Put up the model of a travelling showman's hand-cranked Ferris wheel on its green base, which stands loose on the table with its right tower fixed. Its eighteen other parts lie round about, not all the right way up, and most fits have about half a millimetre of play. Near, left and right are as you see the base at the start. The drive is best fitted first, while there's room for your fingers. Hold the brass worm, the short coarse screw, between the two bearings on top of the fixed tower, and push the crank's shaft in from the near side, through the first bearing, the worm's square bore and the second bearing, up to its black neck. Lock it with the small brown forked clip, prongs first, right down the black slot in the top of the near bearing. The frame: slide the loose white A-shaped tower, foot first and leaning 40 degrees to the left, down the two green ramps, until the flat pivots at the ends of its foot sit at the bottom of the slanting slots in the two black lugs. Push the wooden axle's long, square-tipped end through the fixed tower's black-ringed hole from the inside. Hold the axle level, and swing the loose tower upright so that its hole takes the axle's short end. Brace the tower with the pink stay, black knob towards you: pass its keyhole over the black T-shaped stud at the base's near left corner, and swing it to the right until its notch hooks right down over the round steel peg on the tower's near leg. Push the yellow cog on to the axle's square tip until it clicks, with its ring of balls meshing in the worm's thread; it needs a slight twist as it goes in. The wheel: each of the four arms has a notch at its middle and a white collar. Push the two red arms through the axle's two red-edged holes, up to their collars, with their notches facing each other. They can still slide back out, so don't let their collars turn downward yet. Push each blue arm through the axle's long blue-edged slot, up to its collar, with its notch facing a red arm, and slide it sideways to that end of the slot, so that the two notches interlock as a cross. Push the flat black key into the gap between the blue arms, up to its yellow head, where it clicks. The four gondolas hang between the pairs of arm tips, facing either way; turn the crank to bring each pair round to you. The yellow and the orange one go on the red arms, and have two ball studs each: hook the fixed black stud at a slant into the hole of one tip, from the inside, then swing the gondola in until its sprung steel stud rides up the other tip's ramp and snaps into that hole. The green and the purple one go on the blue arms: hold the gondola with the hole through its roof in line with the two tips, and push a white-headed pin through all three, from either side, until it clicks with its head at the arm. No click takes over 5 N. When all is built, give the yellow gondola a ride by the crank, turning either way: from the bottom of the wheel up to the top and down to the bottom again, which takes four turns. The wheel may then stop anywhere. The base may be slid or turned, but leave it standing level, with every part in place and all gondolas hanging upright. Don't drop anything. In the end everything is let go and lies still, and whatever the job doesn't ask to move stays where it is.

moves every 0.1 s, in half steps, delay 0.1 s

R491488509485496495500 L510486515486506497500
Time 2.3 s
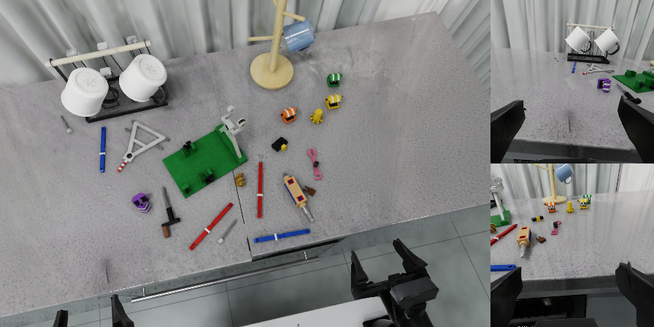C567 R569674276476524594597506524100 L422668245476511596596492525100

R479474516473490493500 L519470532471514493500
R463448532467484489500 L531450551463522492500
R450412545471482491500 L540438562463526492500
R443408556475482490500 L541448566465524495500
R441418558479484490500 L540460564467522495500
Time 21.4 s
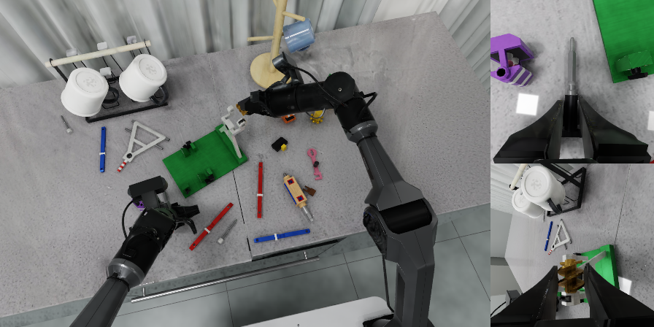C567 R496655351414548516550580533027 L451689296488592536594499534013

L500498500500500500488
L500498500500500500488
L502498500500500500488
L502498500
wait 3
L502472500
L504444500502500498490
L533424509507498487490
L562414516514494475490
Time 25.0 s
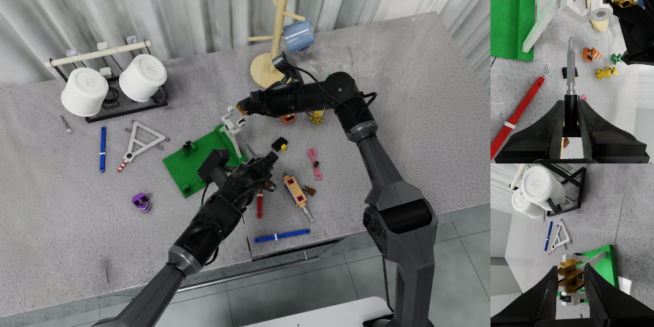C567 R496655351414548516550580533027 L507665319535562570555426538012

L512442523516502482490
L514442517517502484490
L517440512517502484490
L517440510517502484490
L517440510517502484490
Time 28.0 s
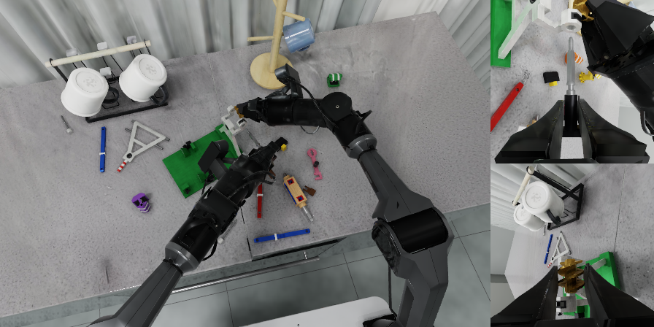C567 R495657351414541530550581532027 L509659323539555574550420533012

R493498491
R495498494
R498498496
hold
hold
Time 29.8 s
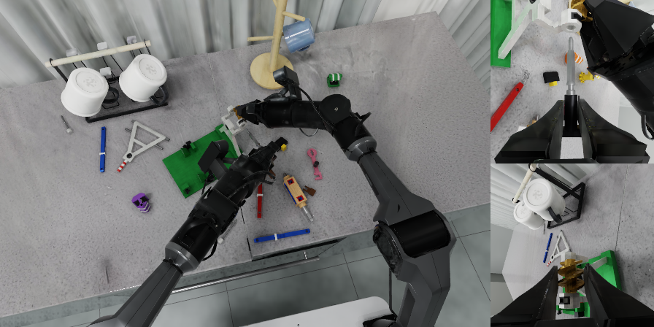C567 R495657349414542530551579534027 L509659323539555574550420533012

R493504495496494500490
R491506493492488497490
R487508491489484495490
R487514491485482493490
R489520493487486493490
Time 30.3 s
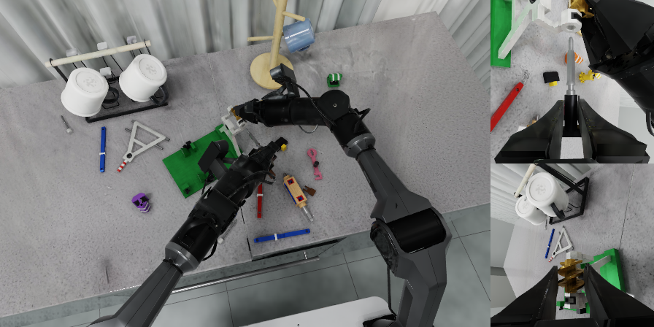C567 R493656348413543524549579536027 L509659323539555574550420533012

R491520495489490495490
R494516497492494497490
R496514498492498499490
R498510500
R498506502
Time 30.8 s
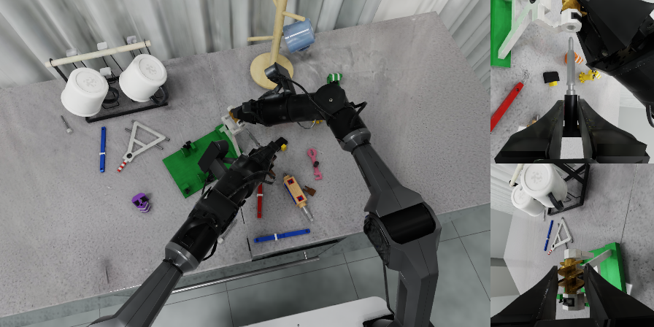C567 R492658348413546518550579535027 L509659323539555574550420533012

R498506502
R498506502
R498506502
R498506502
R498508502
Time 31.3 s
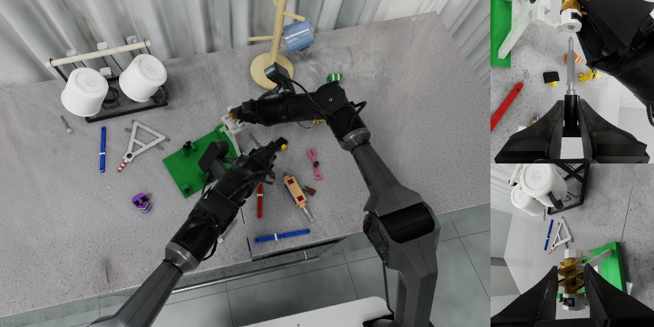C567 R492658348413547518550580534027 L509659323539555574550420533012

R498508502
R498506502
hold
hold
hold
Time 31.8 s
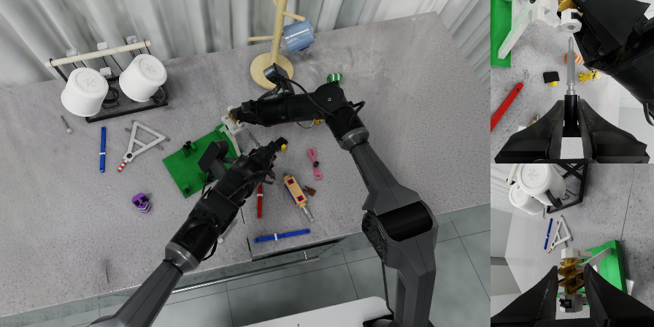C567 R492659348413547516550580533027 L509659323539555574550420533012

hold
L496500504
L493500509
L495500509
L493504509
L495506509
L495510509
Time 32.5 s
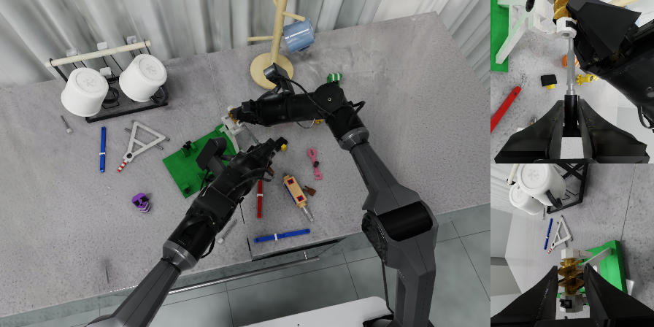C567 R492659348413547516550580533027 L508657324540554574550419532012

L495512511
L493514513
L491514515498500502490
L489514515
L486512519
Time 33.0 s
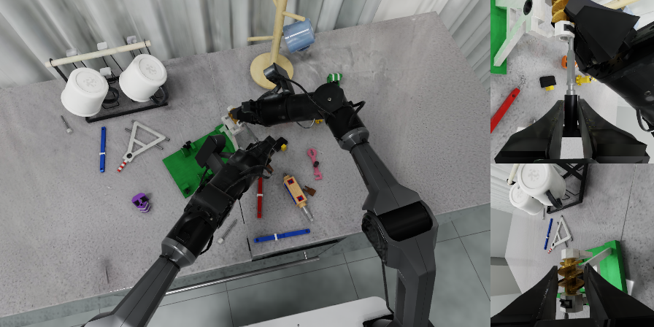C567 R492659348413547516550580533027 L508657325540554574550419532012

L482512524
L480512522
L500500500500500500490
hold
hold
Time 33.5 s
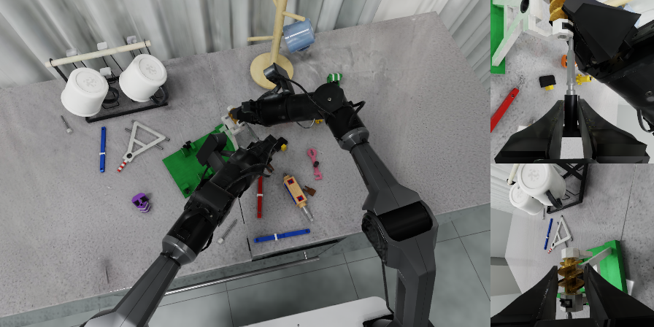C567 R492659348413547516550580533027 L508657325541554573550420532012

hold
hold
L502502498
L505504491
L505504491
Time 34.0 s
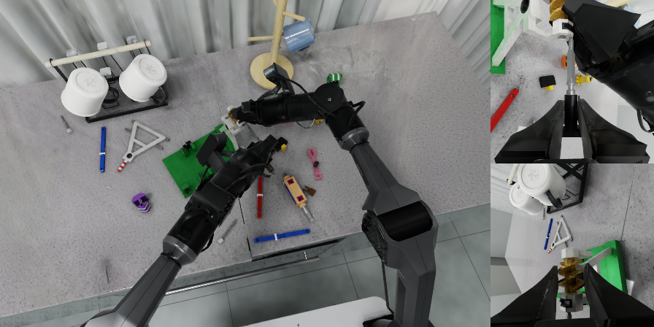C567 R492659348413547516550580533027 L508657325541554573550420532012

L503502494
L504500496
L504500496
L504500496
L504500496
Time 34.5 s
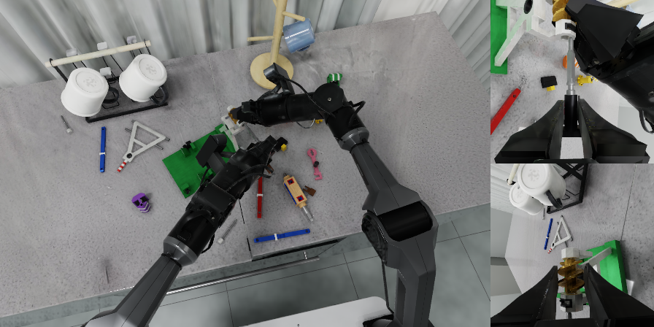C567 R492659348413547516550580533027 L508657325540555574550420532012

L504498498
L504498498
L504496498
L504498498
L504500500
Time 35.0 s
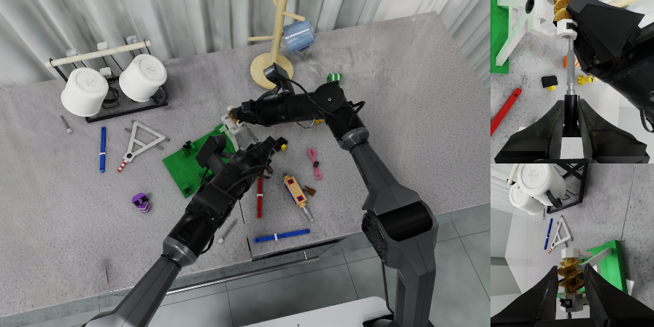C567 R492659348413547516550580533027 L508657325540555574550420532012

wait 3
L500502498
L500504496
L500504496
hold
hold
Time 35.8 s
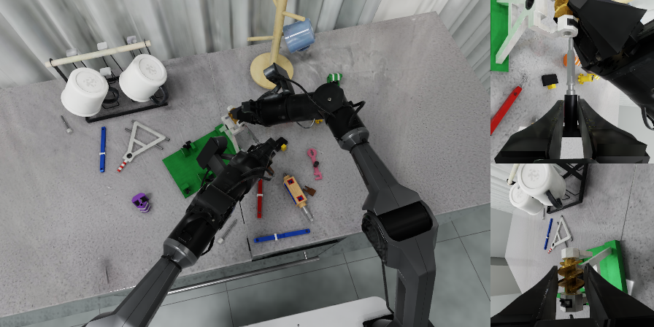C567 R492659348413547516550580533027 L508658324540555573550420532012

hold
hold
hold
hold
L498504500503500494490
L498506500509498485490
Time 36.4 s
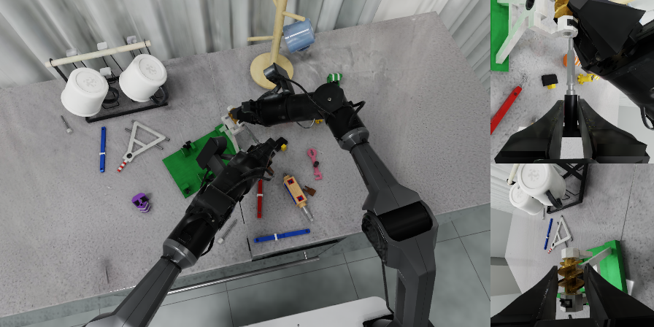C567 R492659348413547516550580533027 L508658324540554574550419532012

L498504502507498485490
L496502504505498489490
L495496509
L491496511
L489496513
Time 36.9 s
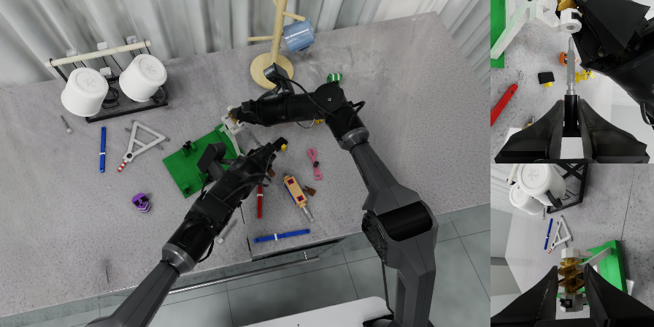C567 R492659348413547516550580533027 L509659324544549576545416529012

L487496515
L488496519
L486496521
L490498519
L490506521
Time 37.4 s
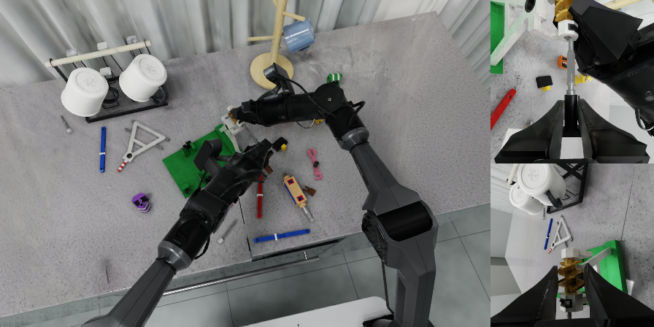C567 R492659348413547516550580533027 L507658325544548576545415528012

L486506523
L486504521
L486502521
L488502521
L488502519
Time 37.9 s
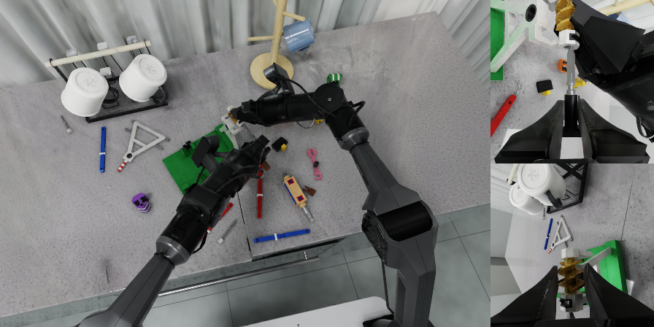C567 R492659348413547516550580533027 L506658327544548576544415528012

L488502519
L486502521
L488502521
L488500523
L488500521
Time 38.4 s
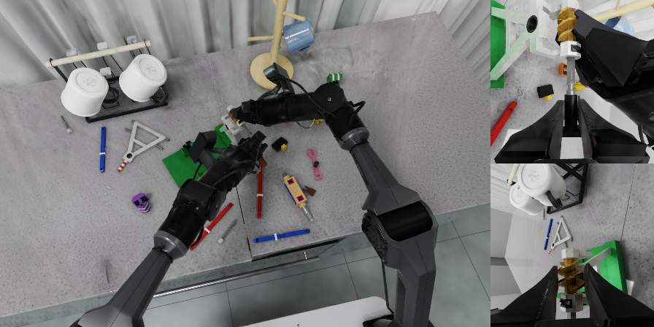C567 R492659348413547517550580533027 L504658330544548576545415528012

L490500519
L493500513
L495500511
L497500508
L497500508
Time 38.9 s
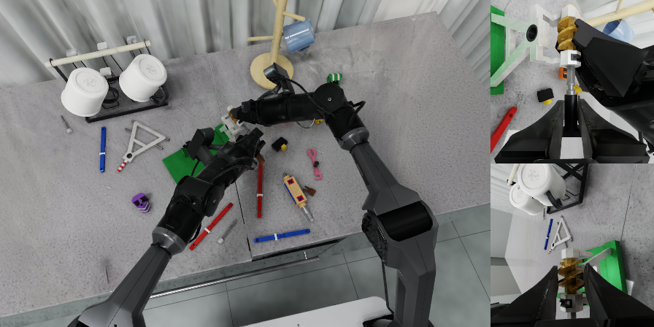C567 R492659348413547517550580533027 L503658331544548576545415528012

L497500508
L499500506
L498500504
hold
hold
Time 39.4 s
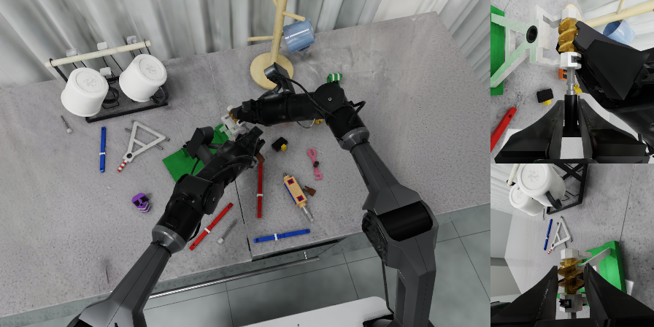C567 R492659348413547517550580533027 L503658332544549575544415529012

R500500498502500500514
R500500498502500500508
R500500498502500500505
hold
hold
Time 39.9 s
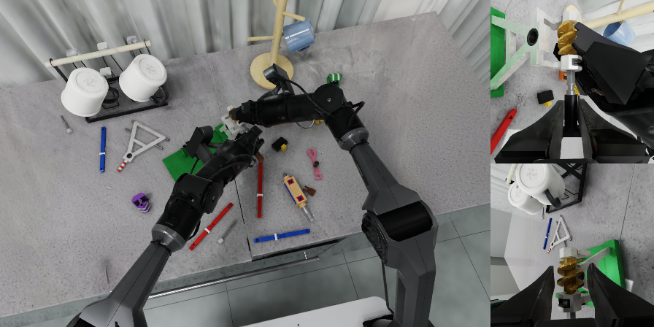C567 R492660348413547516550580533035 L503659332544549575544415529012

R500494502
R500494502
R519482510
R536470517
R556460519500502500500
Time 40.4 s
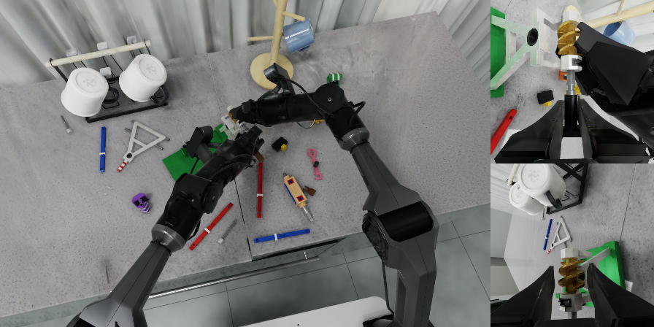C567 R493658348413546517550580534035 L503659332544549576544415529012

R568462516500504496500
R574474495503510490500
R576476473508514483500
R567480465510516483500
R567488467514518483500
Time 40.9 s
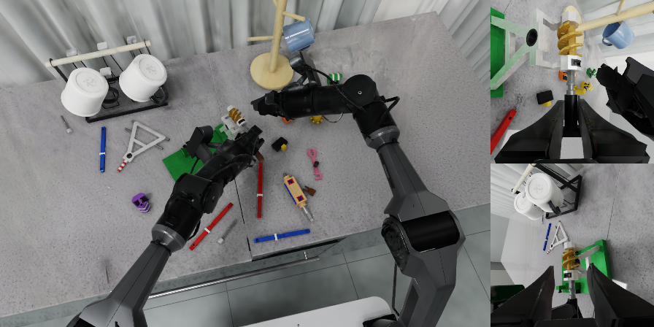C567 R506649347416549523554577534035 L503658333544548576544415529012

R573498467516522480500
R570506471516522480500
R572512471518524478500
R575516469518526476500
R566522478516522478500
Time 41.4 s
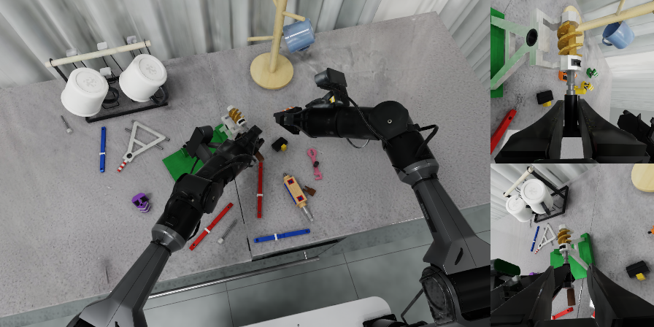C567 R518645336426554539567566535035 L503659333544548576544415529012

R566528479516522476500
R565534484514522477500
R561538488514522477500
R544534500508516481500
R537536506506516483500
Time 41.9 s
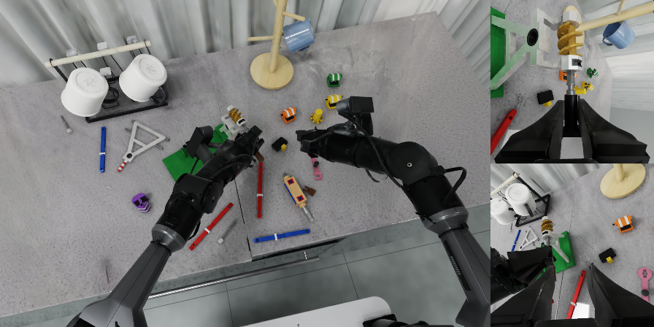C567 R529645327438556554578553534035 L503659332544549576544415529012

R533538507507514485500
R533540507505514485500
R531538511505512485500
R527534513505512485500
R526534516503512488500
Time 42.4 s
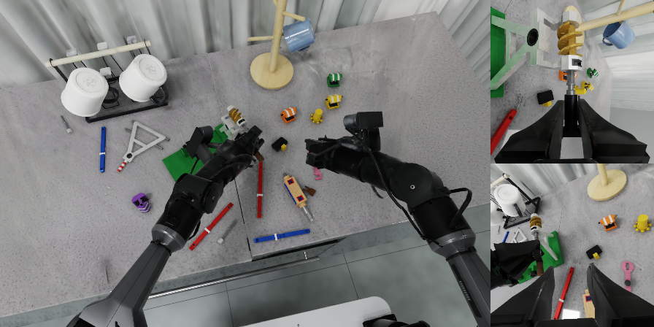C567 R534647324444556561582547532035 L503659332544549576544415529012

R526534516503512488500
R526534516503510488500
R522532516503510488500
R518528520501508488500
R514526523501506490500
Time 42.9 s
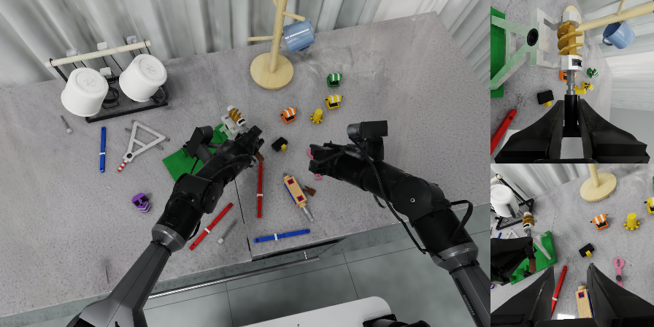C567 R536649322448556565585544530035 L503659332544549576544415529012

R512526525499506492500
R512526525499506492500
R512524525499506492500
R510524523499504492500
R506520516497502494500
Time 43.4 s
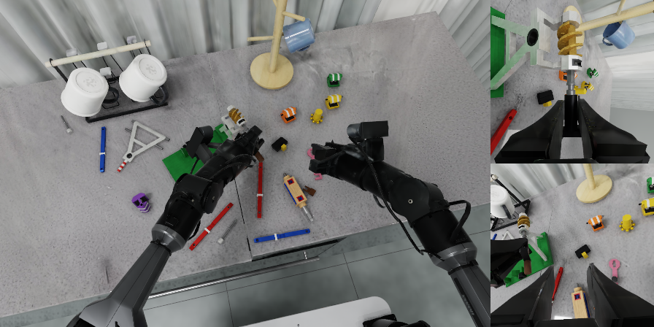C567 R538650323451557566586542528035 L503659332544549576544415529012

R503510510
R500502504
R500494502
R500494502
R500496502
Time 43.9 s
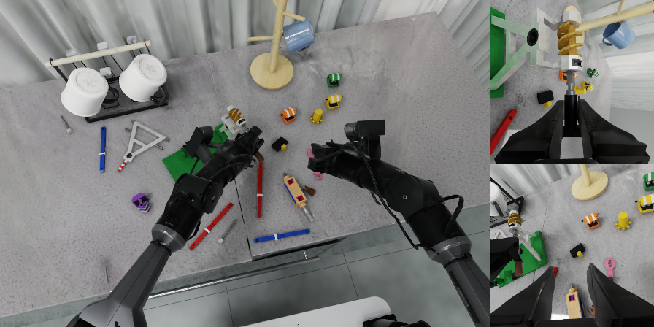C567 R538652325453559565587540527035 L503659332544549576544415529012

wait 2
L496500504
L491498509500498500490
L489498509
L487498513
L488498517
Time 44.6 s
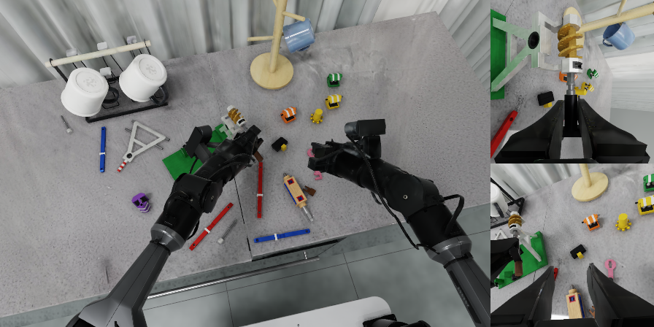C567 R538652325453559566587540527035 L502659333544548576544415529012

L486498519
L484498522
L484498522
L484498522502498500490
L482498522
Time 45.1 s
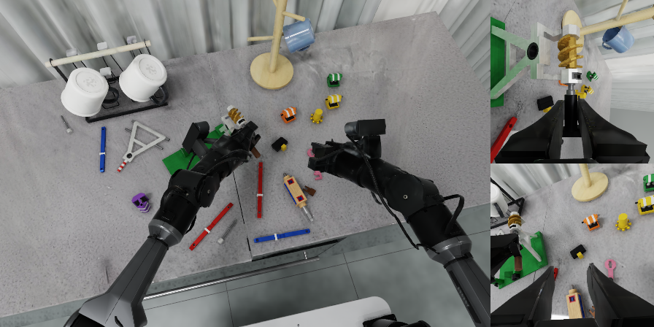C567 R538652325453559566587540527035 L501659335544548576544415529012

L480498524
L480498526
L484498520
L487498513
L491498511
